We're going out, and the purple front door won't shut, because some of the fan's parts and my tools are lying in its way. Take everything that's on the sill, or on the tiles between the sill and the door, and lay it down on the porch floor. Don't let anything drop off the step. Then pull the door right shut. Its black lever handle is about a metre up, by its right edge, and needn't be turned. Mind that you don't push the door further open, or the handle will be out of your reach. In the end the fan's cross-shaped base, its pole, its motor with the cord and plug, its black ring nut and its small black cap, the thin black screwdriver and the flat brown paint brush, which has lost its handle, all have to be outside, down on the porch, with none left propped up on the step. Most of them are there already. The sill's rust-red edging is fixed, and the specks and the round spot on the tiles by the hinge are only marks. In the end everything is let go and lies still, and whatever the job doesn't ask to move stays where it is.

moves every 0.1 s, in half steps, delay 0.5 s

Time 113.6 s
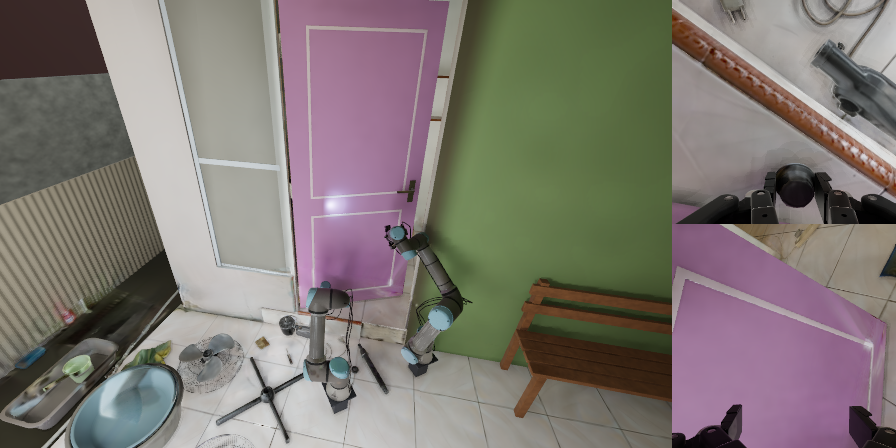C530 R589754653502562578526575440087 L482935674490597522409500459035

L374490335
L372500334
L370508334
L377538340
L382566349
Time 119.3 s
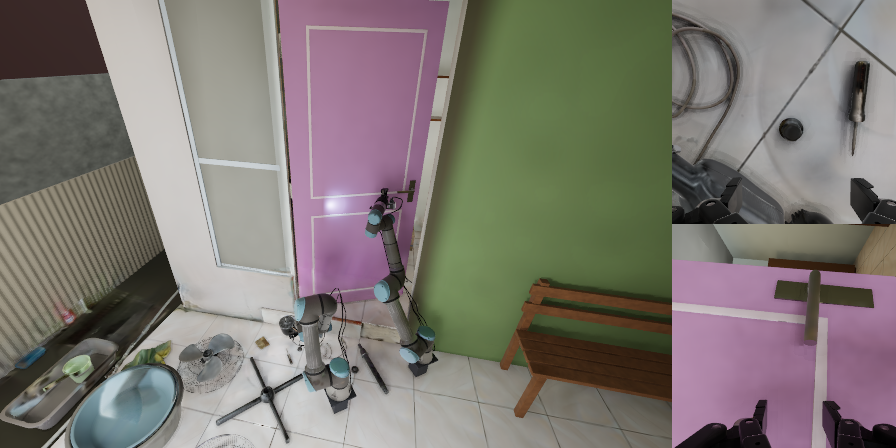C530 R586692693534490593511599506049 L443952620490597522409500459088

R523520472540482502500
R516512480523490500500
R509506488511496500500
R504504495
hold
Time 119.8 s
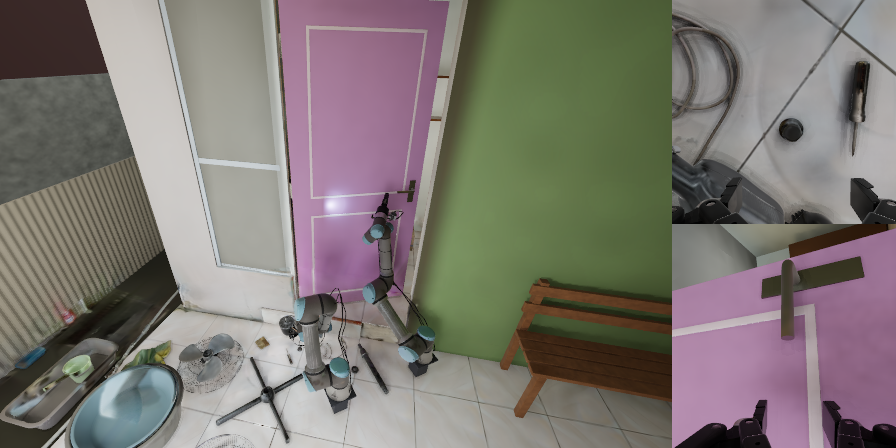C530 R587698692525465590494593537049 L443953620490597522409500459088

hold
hold
hold
hold
hold
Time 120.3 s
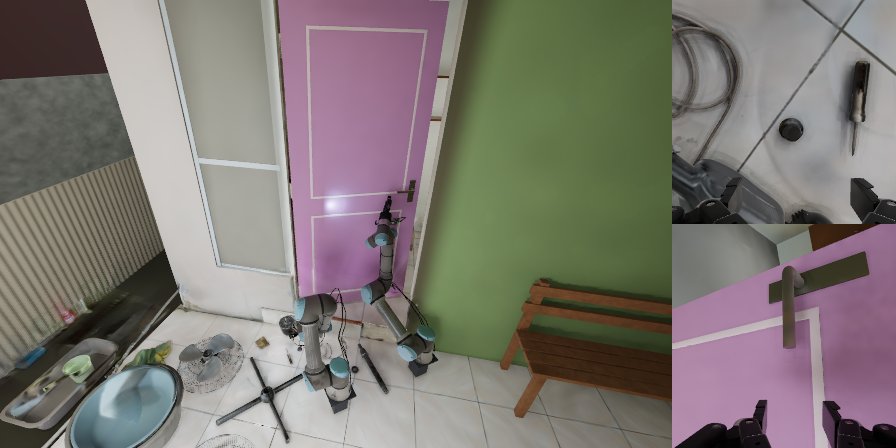C530 R589700689521453586491587549049 L443953620490597522409500459088

R527494512500500500490
R554488522502500501490
R595480538504502501490
R627472550505502504490
R629464561505502504500
R621458569505502504500
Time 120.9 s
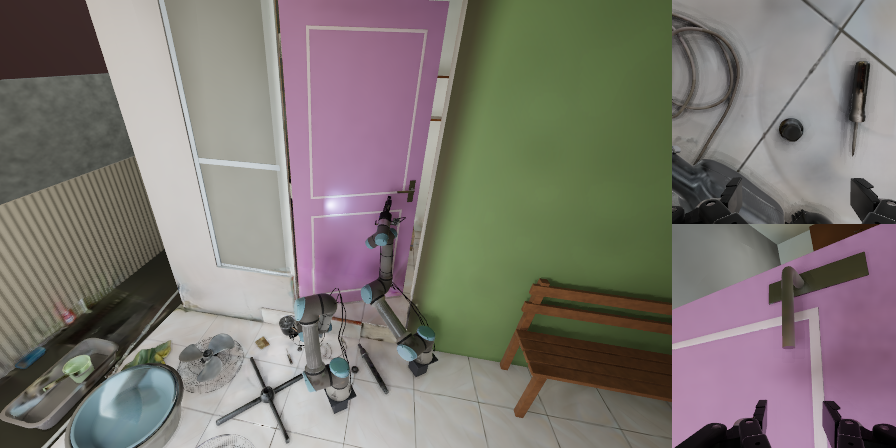C530 R589700689521453586491587549049 L443953620490597522409500459088

R593458569
R567460566
R542470548
R523480530
R512486513
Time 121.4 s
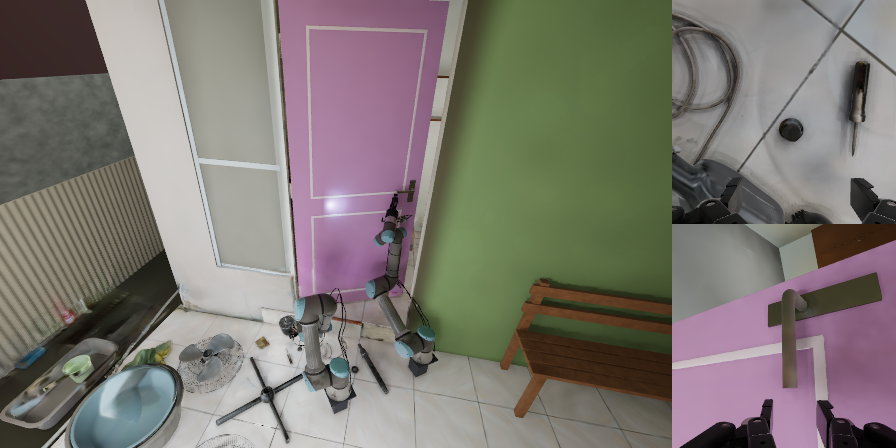C530 R604697697522452585491586551040 L443953620490597522409500459088

R507492505
R504494500
R503496497
R501496496
hold
